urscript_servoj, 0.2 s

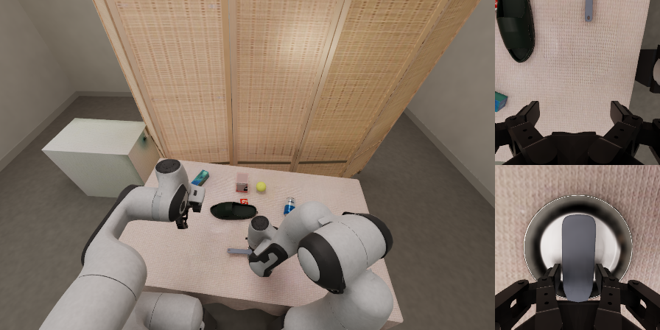R joints -2 11 29 -159 -25 167 95, 311 -39 34, 0 0 -100, -100 -4 0, 42. L joints 1 -42 0 -154 1 114 44, 334 259 322, 3 2 -100, -100 -3 -3, 85. Camera -49 6 1096, 67 3 -74, 7 -100 3
servoj([-0.0268, 0.1966, 0.5115, -2.7682, -0.4335, 2.9160, 1.6546]) # right
rq_move(129) # right
servoj([0.0188, -0.7265, -0.0047, -2.6826, 0.0189, 1.9841, 0.7676]) # left
rq_move(0) # left

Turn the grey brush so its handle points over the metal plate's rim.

servoj([-0.0430, 0.1786, 0.5370, -2.7740, -0.3939, 2.9070, 1.6247]) # right
rq_move(68) # right
